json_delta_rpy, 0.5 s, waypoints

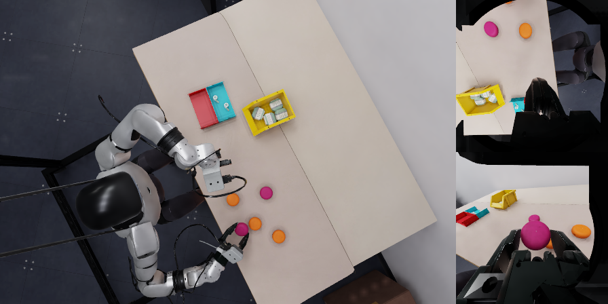R 257 -253 99, 85 44 -30, 40 -90 -17, 49. L 256 -21 202, -1 -21 -98, -99 17 -3, 0. Camera 290 -60 1077, 3 8 -100, 92 -40 0

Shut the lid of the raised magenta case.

{"right": {"position": {"x": 2.2, "y": -88.2, "z": -20.1}, "rotation": {"roll": -9.2, "pitch": 10.0, "yaw": -21.7}, "grip": 0.07}, "left": {"position": {"x": 0.1, "y": 0.0, "z": -0.1}, "rotation": {"roll": 0.0, "pitch": 0.0, "yaw": -0.1}}}
